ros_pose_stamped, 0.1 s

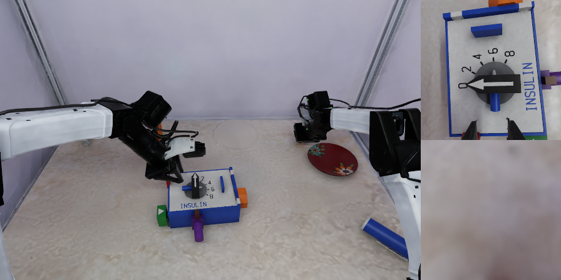R 616 -325 18, 60 5 -80, 9 -100 0, 25. L 320 93 140, 10 -49 -86, -99 -5 -9, 25. Camera -169 10 665, 77 0 -64, 0 -100 0
right_pose: {position: {x: 0.6157, y: -0.3245, z: 0.0184}, orientation: {x: -0.948, y: -0.042, z: -0.315, w: 0.013}}
right_gripper: {position: 0.0247}
left_pose: {position: {x: 0.3201, y: 0.0925, z: 0.1402}, orientation: {x: 0.692, y: -0.672, z: 0.217, w: 0.146}}
left_gripper: {position: 0.0246}

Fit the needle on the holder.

right_pose: {position: {x: 0.6150, y: -0.3245, z: 0.0325}, orientation: {x: -0.948, y: -0.043, z: -0.315, w: 0.013}}
right_gripper: {position: 0.0177}
left_pose: {position: {x: 0.3285, y: 0.0983, z: 0.1499}, orientation: {x: 0.696, y: -0.660, z: 0.236, w: 0.155}}
left_gripper: {position: 0.0579}
